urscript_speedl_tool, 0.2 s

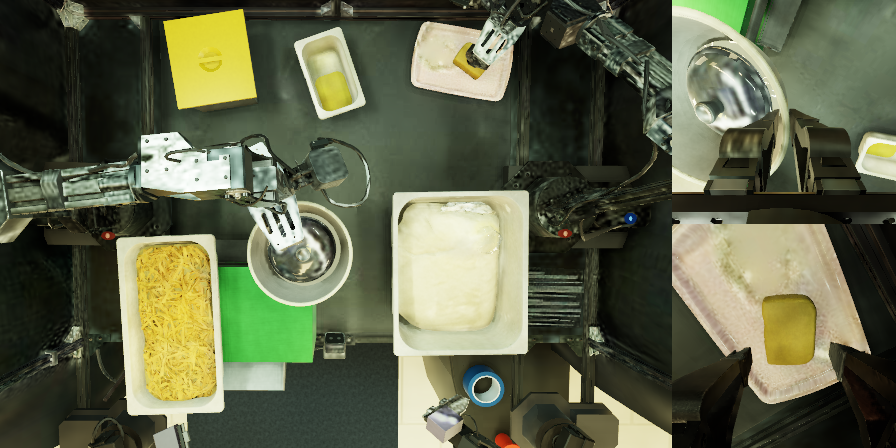R 303 788 331, -10 99 5, 59 2 81, 62. L -88 611 -6, 9 98 -19, -41 21 89, 8. Camera 871, 0 100 -5, 100 0 0

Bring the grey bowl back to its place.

speedl(in_tool([0.000, 0.000, 0.000, 0.00, 0.00, 0.00]), a=5) # right
rq_move(0) # right
speedl(in_tool([-0.083, 0.084, 0.024, -0.01, -0.02, -0.10]), a=5) # left
rq_move(255) # left
